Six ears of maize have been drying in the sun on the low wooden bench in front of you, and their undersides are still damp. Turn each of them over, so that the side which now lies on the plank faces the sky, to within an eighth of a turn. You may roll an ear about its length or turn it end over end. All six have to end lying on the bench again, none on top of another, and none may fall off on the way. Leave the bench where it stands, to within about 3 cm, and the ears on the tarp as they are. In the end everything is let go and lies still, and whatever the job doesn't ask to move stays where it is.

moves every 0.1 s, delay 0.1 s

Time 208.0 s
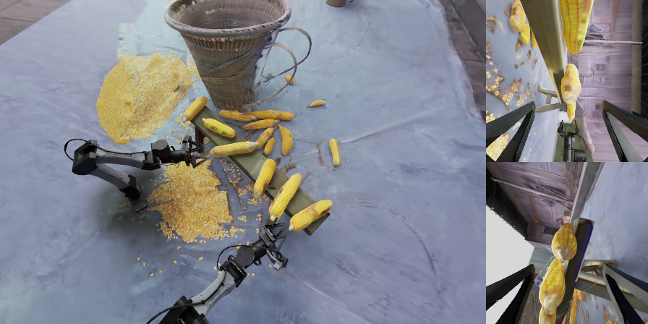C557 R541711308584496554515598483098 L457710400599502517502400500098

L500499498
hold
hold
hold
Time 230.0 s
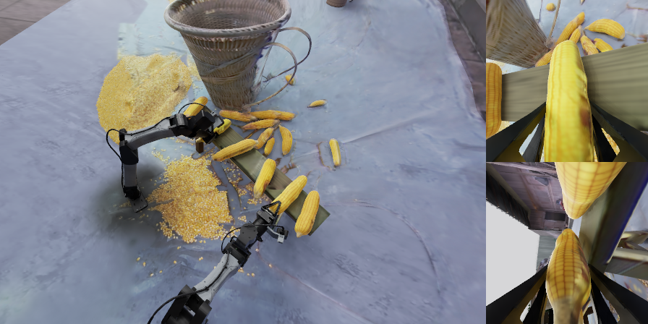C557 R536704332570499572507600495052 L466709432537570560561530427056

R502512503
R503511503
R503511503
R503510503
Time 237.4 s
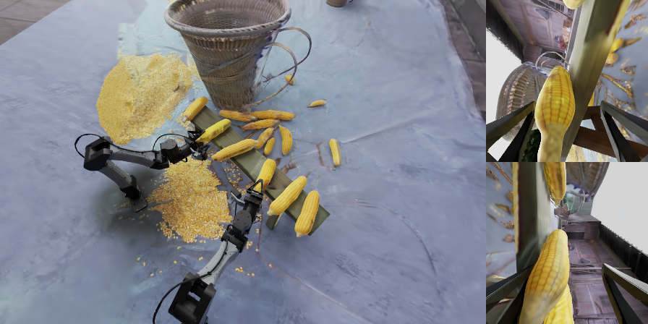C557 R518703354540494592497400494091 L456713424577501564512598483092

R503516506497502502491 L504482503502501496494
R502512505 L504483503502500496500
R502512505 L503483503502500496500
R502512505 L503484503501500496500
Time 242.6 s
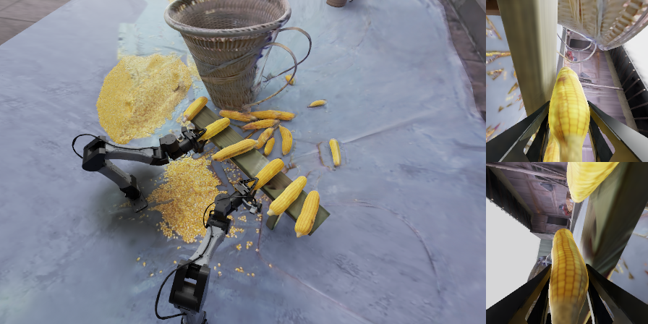C557 R516704358575495566511599494046 L457705426577499564493401508051

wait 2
R500505500499500502490 L501503500
R500509501497500503490 L501506500
R500512501496500505490 L501509500501500499490
R500513501496500506490 L502512501
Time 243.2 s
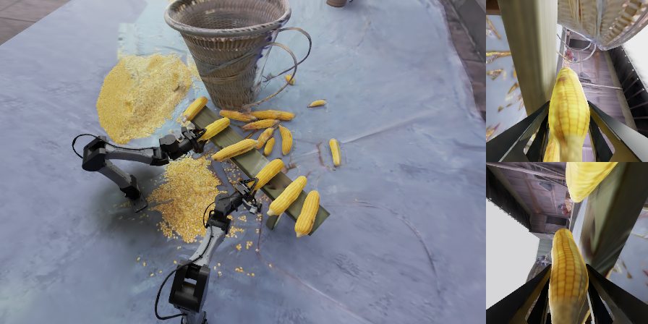C557 R516705358575498566510599492046 L457704425577498564491401507051

R500509500498500505490 L503514501
R500505499500501504490 L504517501500500503490
R501503499501501503490 L505516502
R501503500 L506515502500500503490
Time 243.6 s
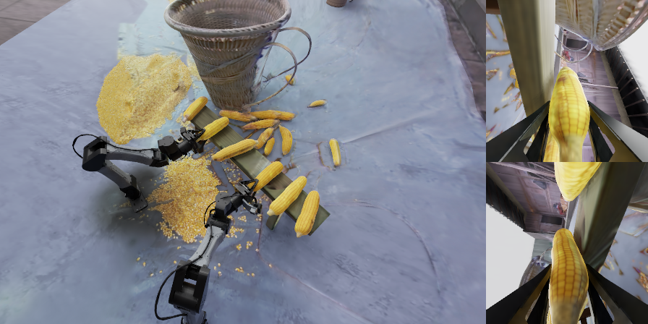C557 R516708358575503566506599488046 L456704425577494564488401505051

R501503500 L506515502499500504490
R501503500 L506516502499501504490
R501503499 L506516502499501504490
R501504499 L505514501499500504490
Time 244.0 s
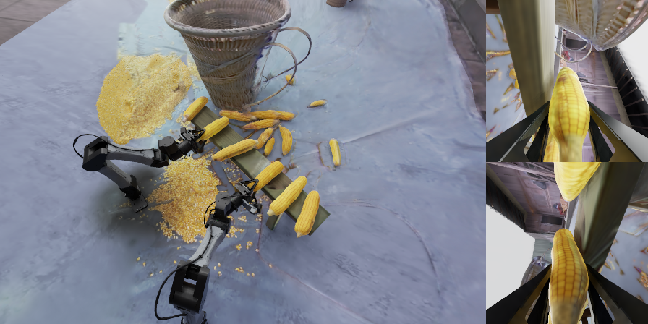C557 R516708358575503566506599489046 L456705425577495564489401505051

R501503499 L503508501
R500503500 L501502501
R500503500
R500503500
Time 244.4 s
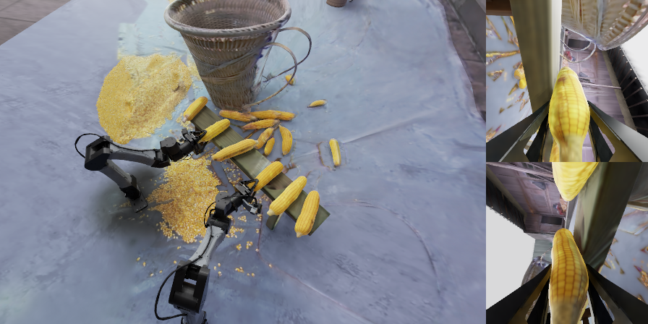C557 R516708358575503566505599490046 L457708425577497564491401506051

R500503500
R500503500
R500503500
R500503500499500500530 L501501500500500500530
R500503500499500500530 L501501500500500500530
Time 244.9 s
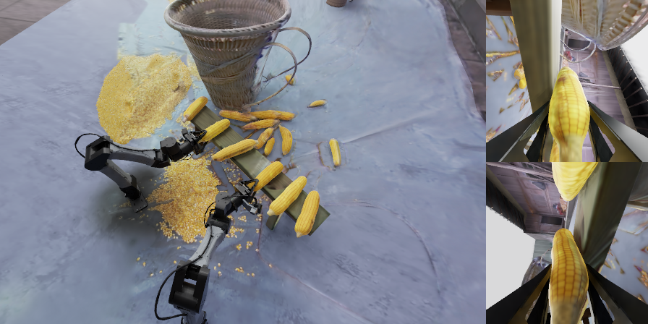C557 R516708358575503566505599490048 L457708425577497564491401506053

R494503495499500500540 L495501495500500500539
R487507489498500501521 L488502489500500500516
R476511480497500501512 L476502480500500500507
R468518472495500501500 L465501474
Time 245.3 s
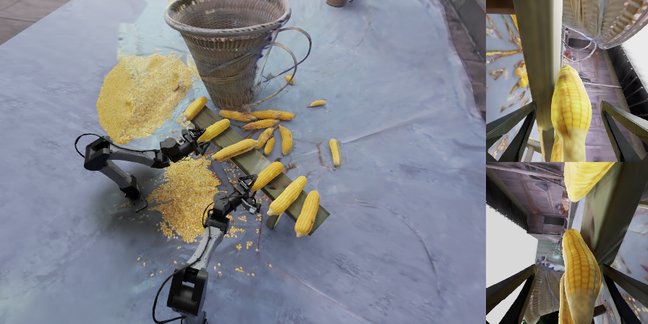C557 R512702355575500566506600494095 L456709422577497563492401506094

R466524469494501502500 L454499483503495502500
R467525468494501502500 L449502494506491506500
R473526471494502501500 L447505520512483513500
R478526475494502501500 L448505539517478519500
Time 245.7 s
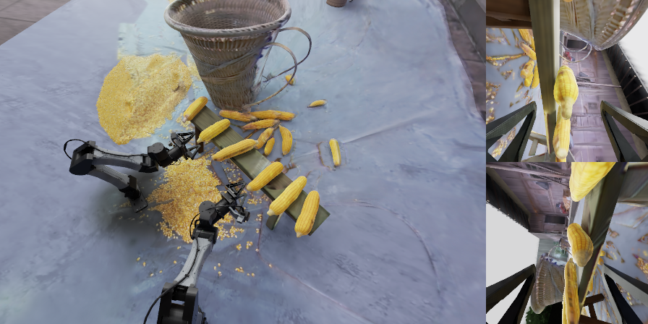C557 R500700346574499567505600495095 L442706418574495567494400500094

R488528484493502501500 L448507554520474525500
R496528491493502501500 L446508558520472529500
R500529496493501501500 L452508549517476527500
R500530498492501501500 L459507540513480525500
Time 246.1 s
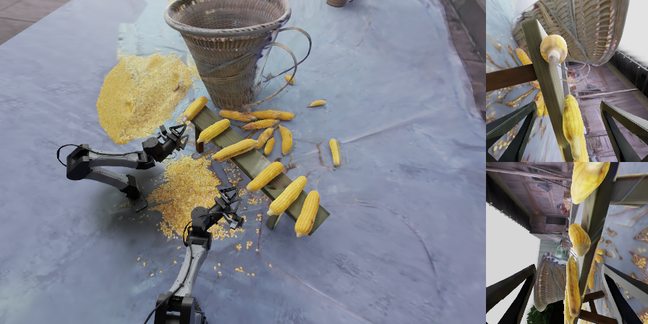C557 R497700342575499566505600496095 L427706436554495584520404482094

R499529498492500501500 L473507523508487517500
R499529498493500501500 L484506511504493511500
R499524499494500501500 L491507505502497506500
R499516501496500500500 L491506504501497504500
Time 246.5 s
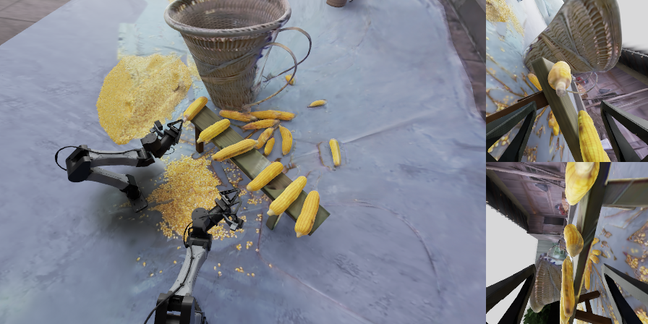C557 R497704341575501566505600493095 L423706441547495588533408477094

R499510502 L492507503500498502500
R500508502 L493507503
R500507502 L494506502
R500505502 L496503500
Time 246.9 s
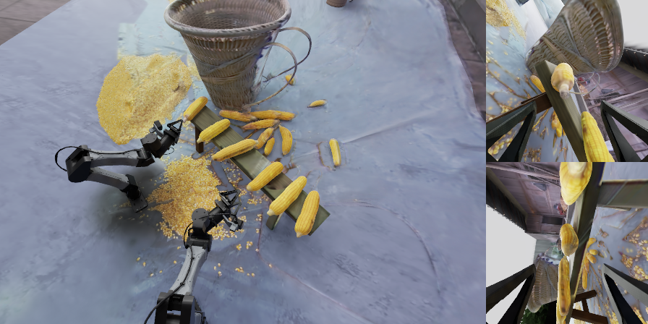C557 R497706341575503566504599490095 L421708442546496589536409478094

R500502501 L498500500
L498498500
L499497500
L499498499
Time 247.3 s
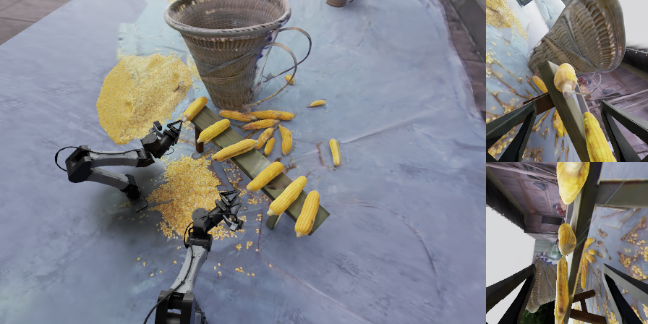C557 R497707342575503566504599490095 L421708443546497589536409478094

hold
hold
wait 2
L503501509
L505501518501502500500
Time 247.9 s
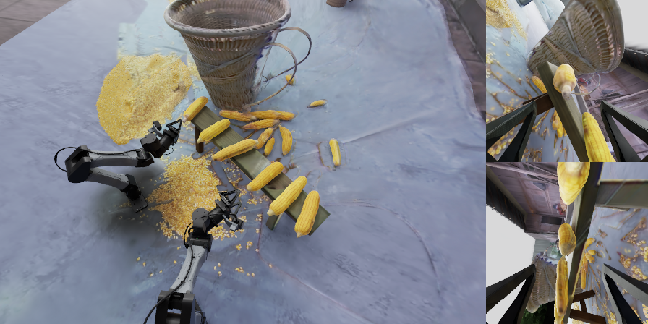C557 R497707342575503566505599490095 L420708443545495589535409477094

L514502531
L525501538500504502500
L529495536500505501500
L527491531501505499500
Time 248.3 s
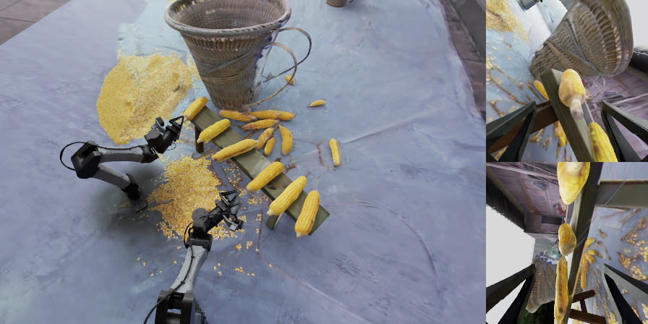C557 R497707342575503566505599490095 L422710453543497590538410479094

L522490521502505498500
L518492515501504499500
L513494509500504499491
L511494506501503499491
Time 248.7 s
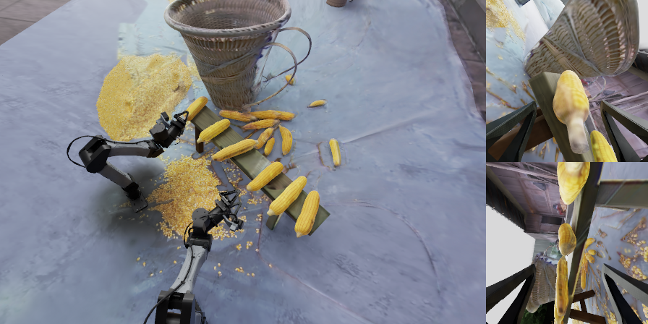C557 R497707342575503566505599490095 L426709459545496589536410477090

L509497504
L509497504
L508496504
L508496504
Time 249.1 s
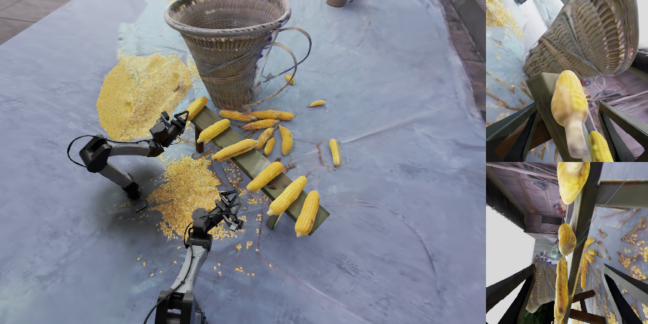C557 R497707342575503566505599490095 L427709460546496589536410477086

L506497503500502500460
L504498502500501500460
L502499501500500500460
L502499500500500500460
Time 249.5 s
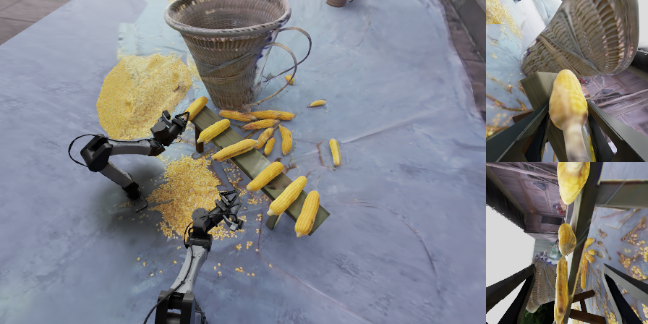C557 R497707342575503566505599490095 L428708460547496588536410476053

L501499500500500500460
L501499500500500500460
L501495500
L501491500
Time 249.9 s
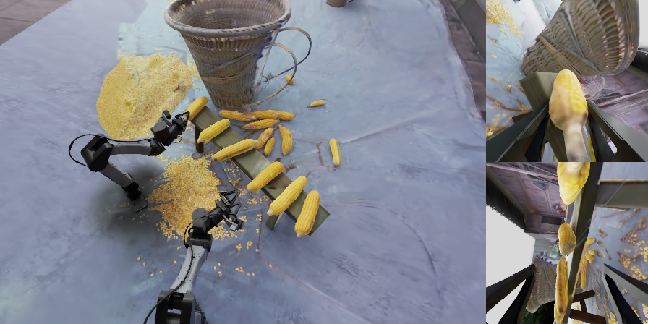C557 R497707342575503566505599490095 L428708461547496588536410477053

L500488499507501511490
L499485497514501522490
L498483496525502538490
L497482495534502551490
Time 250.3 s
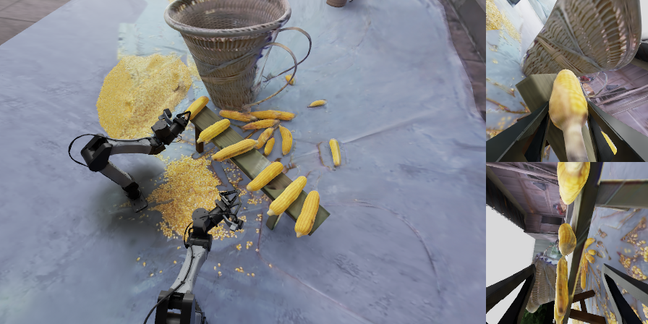C557 R497707342575503566505599490095 L430707461548497587547416471053

L495481495540502559490
L493481495544501562490
L492482495546500563490
L491482496548500563490
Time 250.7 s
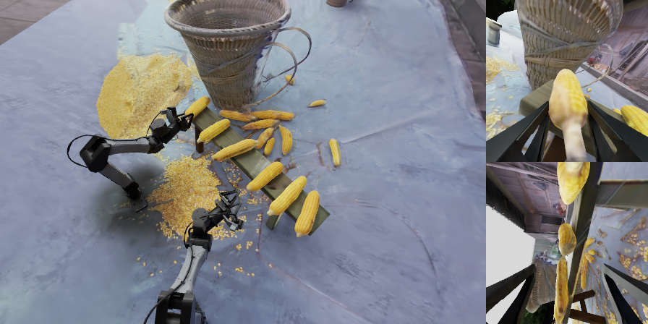C557 R497707342575503566505599490095 L431707460557497582579476444053

L490482495550500563490
L489481495551500562490
L489482495552500561490
L490482494553500561490
